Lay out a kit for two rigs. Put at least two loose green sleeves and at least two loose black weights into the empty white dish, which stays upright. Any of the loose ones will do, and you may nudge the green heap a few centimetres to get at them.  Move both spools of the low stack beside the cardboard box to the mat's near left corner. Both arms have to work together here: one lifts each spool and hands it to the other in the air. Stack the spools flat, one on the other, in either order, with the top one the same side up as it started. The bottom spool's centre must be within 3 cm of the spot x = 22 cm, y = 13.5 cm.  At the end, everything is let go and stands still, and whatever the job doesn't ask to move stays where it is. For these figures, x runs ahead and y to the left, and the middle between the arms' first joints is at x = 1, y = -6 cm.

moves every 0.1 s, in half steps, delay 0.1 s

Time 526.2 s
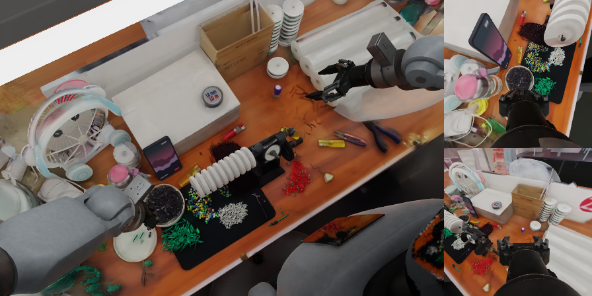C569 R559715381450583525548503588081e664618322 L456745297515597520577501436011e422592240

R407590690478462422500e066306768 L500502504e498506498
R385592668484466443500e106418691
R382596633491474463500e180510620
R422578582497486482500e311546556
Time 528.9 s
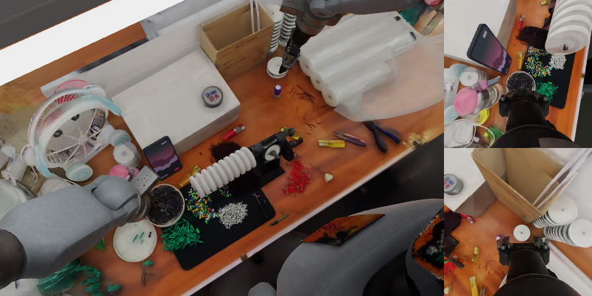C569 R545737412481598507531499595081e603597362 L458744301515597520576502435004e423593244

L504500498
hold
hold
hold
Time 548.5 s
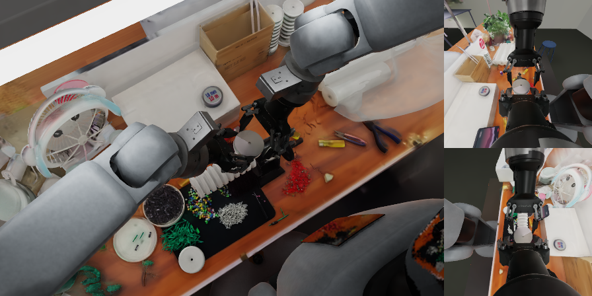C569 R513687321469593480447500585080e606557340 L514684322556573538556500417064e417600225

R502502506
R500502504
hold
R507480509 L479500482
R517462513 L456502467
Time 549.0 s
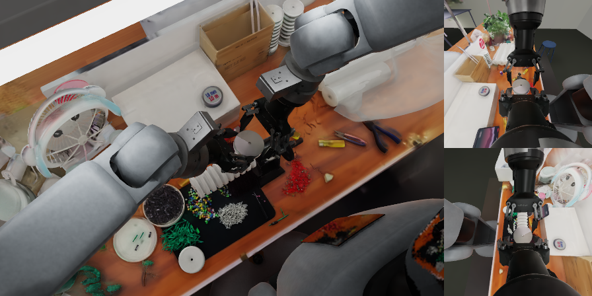C569 R514686322469593480447500585080e607557339 L513684321556574538556500417064e418601222

R548452532 L428510440502494498490
R579456542 L412516417506490496490
R583472540 L409524403507484492490
R574486536 L415524401507480490490
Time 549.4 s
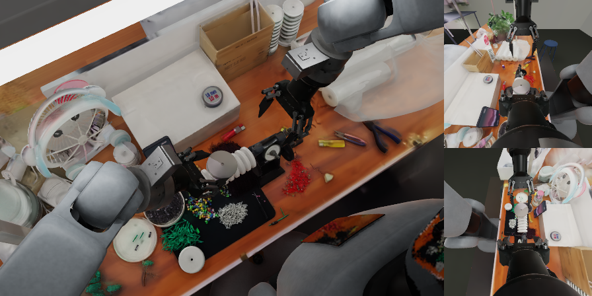C569 R525679328469593481446500584080e621555334 L497686308555572543560502420064e421609195

R554494524 L423536400509476489490
R535496517 L429548402511474487490
R516498505 L451574404509474487490e622520369
R504498500 L463592409507474488490e599478409
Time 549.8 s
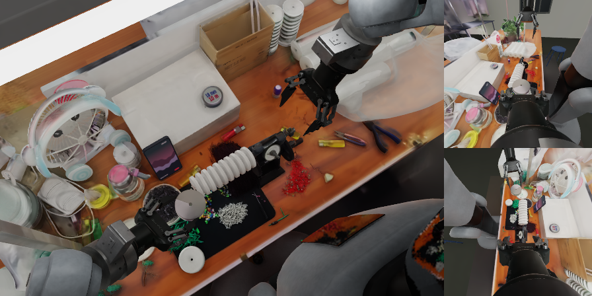C569 R535678333469593481447500585080e632557330 L481695288552564557573502431064e441625158

L483610412505478490490
L498622424505478490490
L509628434503484492490
L507630440500488494490e445480540
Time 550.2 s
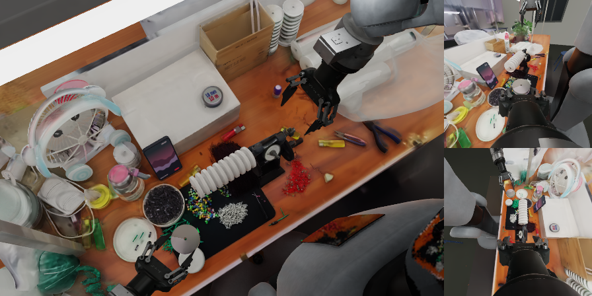C569 R536678333469593481447500585080e632557330 L479719271546556569583501444064e451622149

L503616458e413484568
L503606466
L497574486
L495554492
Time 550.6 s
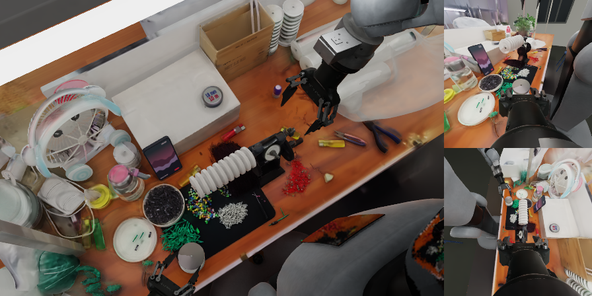C569 R536678333469593481447500585080e632557330 L480739266545556570584499446064e439621159

L496530496e460498549
L496518496e482500525
L498512498
L496510500
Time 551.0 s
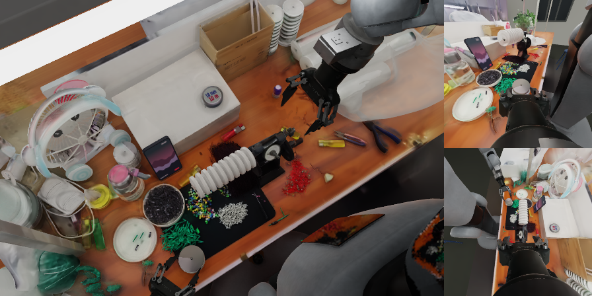C569 R536678333469593481447500585080e632557330 L479743265545556570584499446064e434622166

L498506498500500500516
L498504498500502502516e511508487
L498504498500502502513e511506487
L494500502
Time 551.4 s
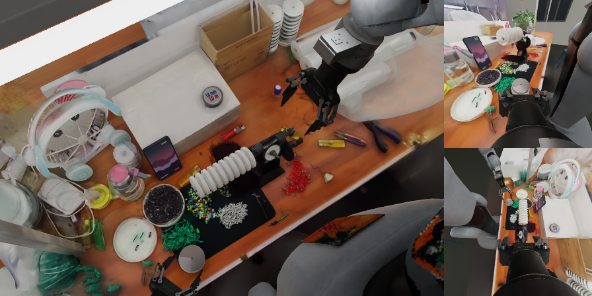C569 R536678333469593481447500585080e632557330 L480744265545556570584500446078e435623165

L496500500
hold
hold
hold
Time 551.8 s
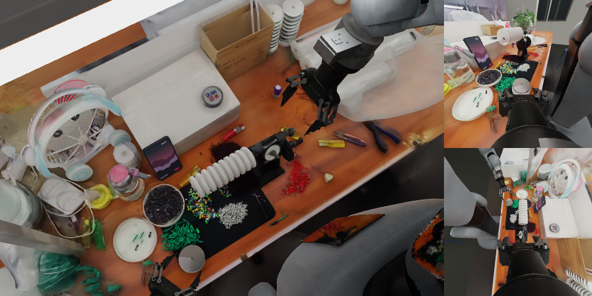C569 R536678333469593481447500585080e632557330 L479744265545556570584500446079e437622162

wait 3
L491480487
L484458475
L477438464
L465428453
L469444464
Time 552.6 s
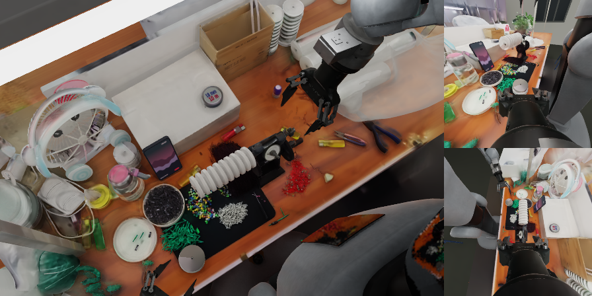C569 R536678333469593481447500585080e632557330 L474733257545556569584500445079e445617154

L480462478e534472475
L493480491e509482493
L500494498
L504498502
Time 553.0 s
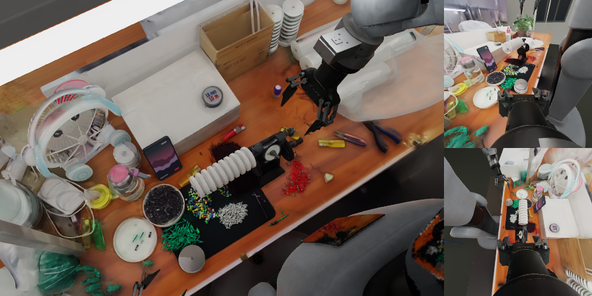C569 R536678333469593481447500585080e632557330 L471729254545556569584500446079e452613148

L504498502
L504498502
L504498502
hold
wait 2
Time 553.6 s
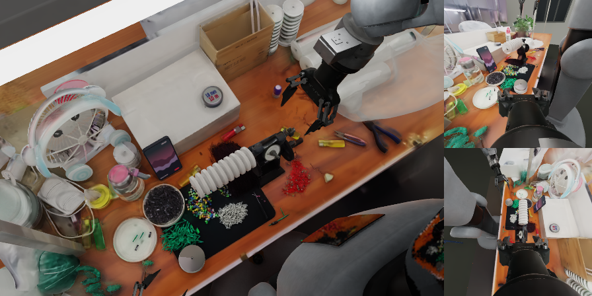C569 R536678333469593481447500585080e632557330 L472729254545556570584500446079e452613148

hold
hold
hold
hold
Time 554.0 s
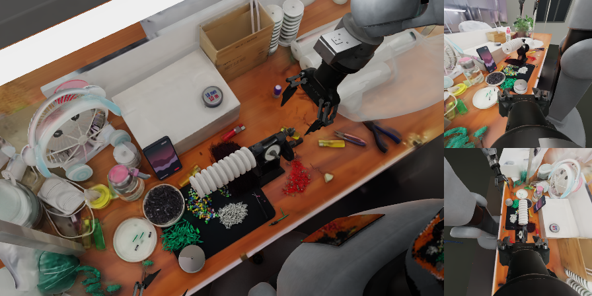C569 R536678333469593481447500585080e632557330 L472729254545556570584500446079e452613148

hold
hold
hold
hold
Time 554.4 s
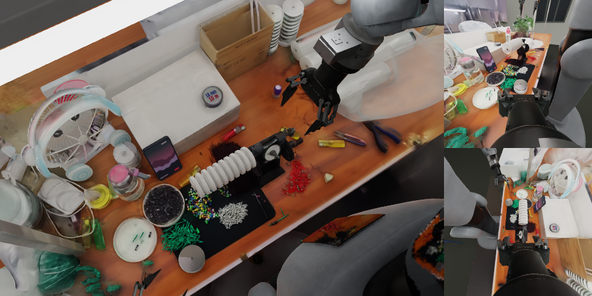C569 R536678333469593481447500585080e632557330 L472729254545556570584500446079e452613148

hold
hold
hold
hold
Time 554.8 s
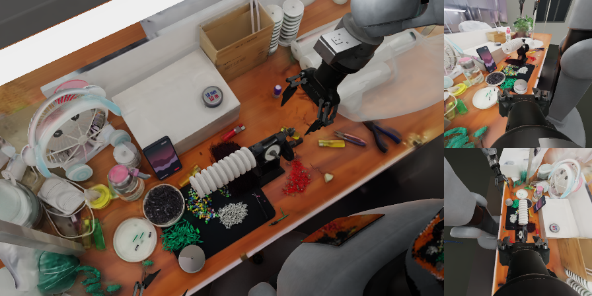C569 R536678333469593481447500585080e632557330 L472729254545556570584500446079e452613148

done
